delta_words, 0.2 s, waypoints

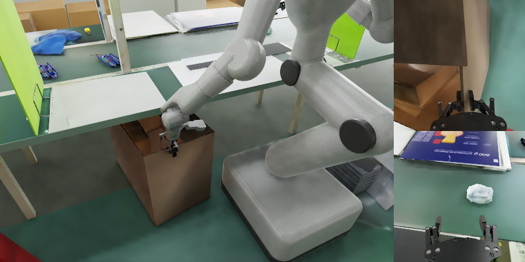R 432 361 1513, -46 55 69, 84 2 54, 71. L -118 790 875, -16 92 37, 47 40 -79, 14. Camera 553, 0 62 79, 100 0 0

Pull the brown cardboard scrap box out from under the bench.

R right 3 down 6 away 6 tipnear 1 close 40 L right 6 up 1 near 9 tipaway 0 close 14
